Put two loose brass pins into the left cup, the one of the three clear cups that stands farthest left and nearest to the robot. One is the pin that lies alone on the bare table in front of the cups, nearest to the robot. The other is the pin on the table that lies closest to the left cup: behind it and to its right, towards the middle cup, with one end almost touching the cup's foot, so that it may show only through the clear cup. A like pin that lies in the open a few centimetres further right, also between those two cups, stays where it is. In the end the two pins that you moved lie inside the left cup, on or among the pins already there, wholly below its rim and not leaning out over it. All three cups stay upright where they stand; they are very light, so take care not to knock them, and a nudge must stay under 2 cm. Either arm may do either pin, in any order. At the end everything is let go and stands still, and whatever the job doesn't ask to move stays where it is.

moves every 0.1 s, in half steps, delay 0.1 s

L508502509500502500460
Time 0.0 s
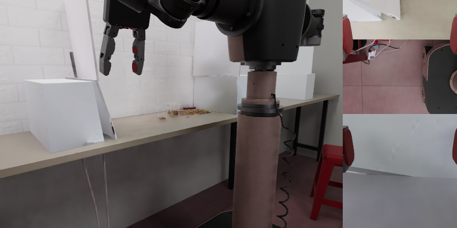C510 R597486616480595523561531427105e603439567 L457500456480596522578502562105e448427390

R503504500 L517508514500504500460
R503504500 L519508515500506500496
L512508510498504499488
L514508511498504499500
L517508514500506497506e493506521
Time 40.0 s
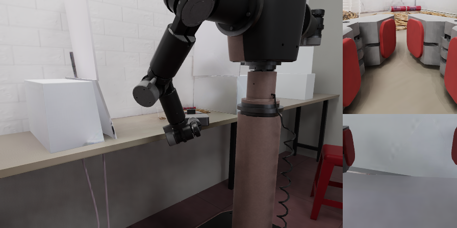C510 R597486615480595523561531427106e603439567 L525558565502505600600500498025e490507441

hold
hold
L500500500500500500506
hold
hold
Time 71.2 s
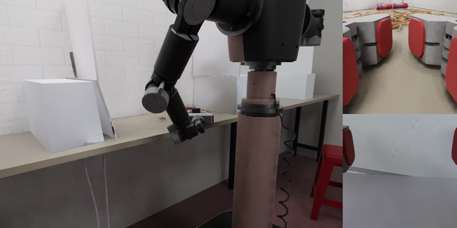C510 R597486615480595523561531427106e603439567 L532558567505508600600501495021e492509437

hold
hold
hold
hold
hold
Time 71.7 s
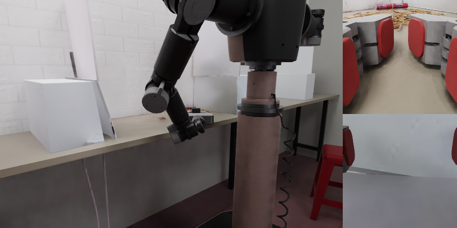C510 R597486615480595523561531427106e603439567 L532558567505508600600501495023e492509437

hold
hold
hold
hold
hold
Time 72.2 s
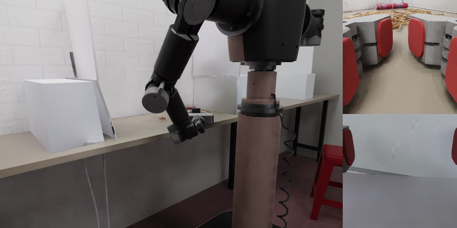C510 R597486615480595523561531427106e603439567 L532558567505508600600501495022e492509437

hold
hold
hold
hold
hold
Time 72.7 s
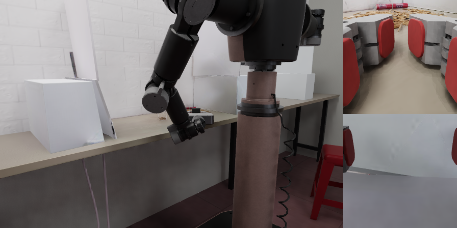C510 R597486615480595523561531427106e603439567 L532558567505508600600501495023e492509437

hold
hold
hold
hold
hold
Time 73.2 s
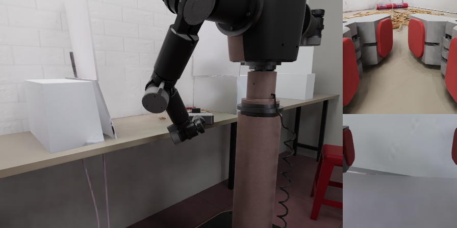C510 R597486615480595523561531427106e603439567 L532558567505508600600501495021e492509437

hold
hold
hold
hold
hold
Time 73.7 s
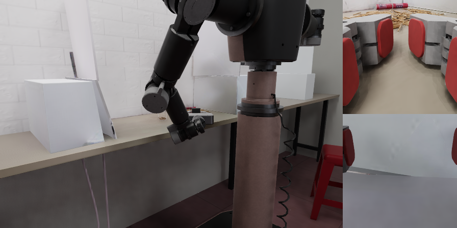C510 R597486615480595523561531427106e603439567 L532558567505508600600501495023e492509437

hold
hold
hold
hold
hold
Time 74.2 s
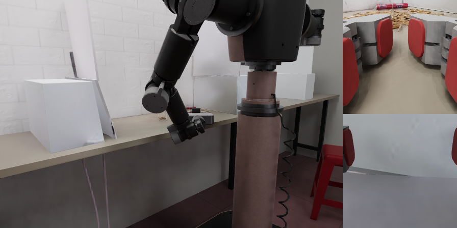C510 R597486615480595523561531427106e603439567 L532558567505508600600501495022e492509437

hold
hold
hold
hold
hold
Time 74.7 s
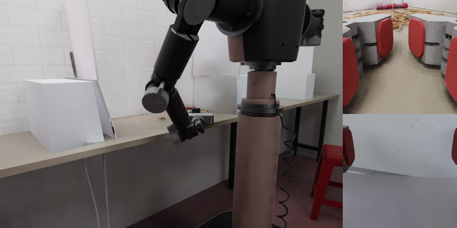C510 R597486615480595523561531427106e603439567 L532558567505508600600501495023e492509437

hold
hold
hold
hold
hold
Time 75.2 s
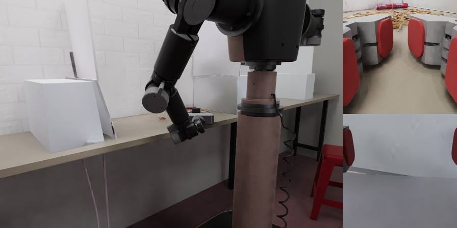C510 R597486615480595523561531427106e603439567 L533558567505508600600501495021e492509437

hold
hold
hold
hold
hold
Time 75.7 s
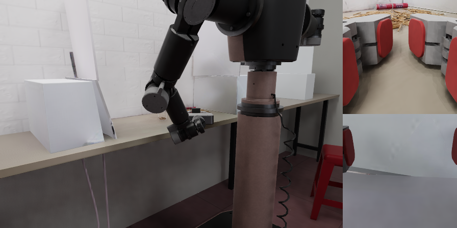C510 R597486615480595523561531427106e603439567 L532558567505508600600501495023e492509437

hold
hold
hold
hold
hold
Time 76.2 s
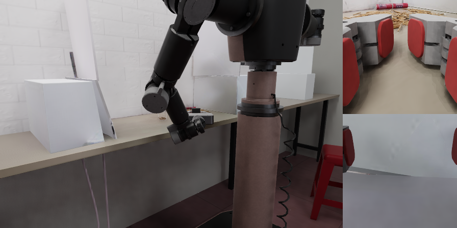C510 R597486615480595523561531427106e603439567 L532558567505508600600501495022e492509437

hold
hold
hold
hold
hold
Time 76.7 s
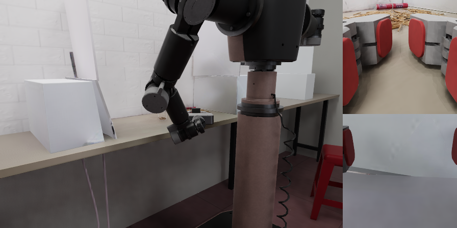C510 R597486615480595523561531427106e603439567 L532558567505508600600501495023e492509437

hold
hold
hold
hold
hold
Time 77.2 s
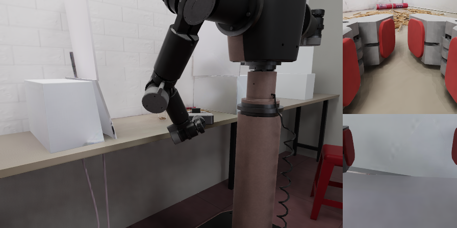C510 R597486615480595523561531427106e603439567 L532558567505508600600501495022e492509437

hold
hold
hold
hold
hold
